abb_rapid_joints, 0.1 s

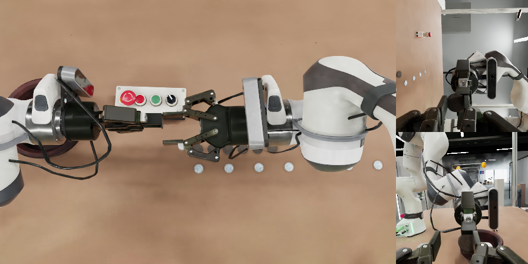R joints 24 10 2 -139 109 103 -148, 389 -67 268, -6 100 -2, 100 6 -2, 50. L joints -34 19 -7 -127 -124 113 64, 406 -43 257, 3 -100 0, 0 0 100, 27. Camera 267 -113 892, 18 -2 -98, 2 -100 2
T_ROB_R: MoveAbsJ [24.4,10.1,1.5,-138.6,109.0,102.5,-148.3], vmax, fine, tool0;
T_ROB_R: g_MoveTo 49.6;
T_ROB_L: MoveAbsJ [-34.2,19.4,-6.7,-127.4,-123.6,113.3,64.1], vmax, fine, tool0;
T_ROB_L: g_MoveTo 27.3;

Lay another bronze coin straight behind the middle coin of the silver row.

T_ROB_R: MoveAbsJ [24.8,11.9,1.9,-137.3,111.8,104.5,-150.7], vmax, fine, tool0;
T_ROB_L: g_MoveTo 0.3;
